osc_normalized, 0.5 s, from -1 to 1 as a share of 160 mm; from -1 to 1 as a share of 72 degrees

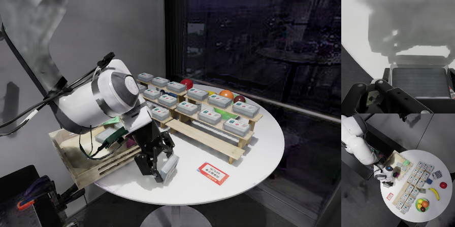R 473 -179 24, 14 -48 -87, 95 30 -2, 76. Camera 200 -490 453, 60 64 -49, 73 -69 -1

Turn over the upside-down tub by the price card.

[-0.001, 0.001, -0.003, 0.000, 0.005, 0.002, 0.11]
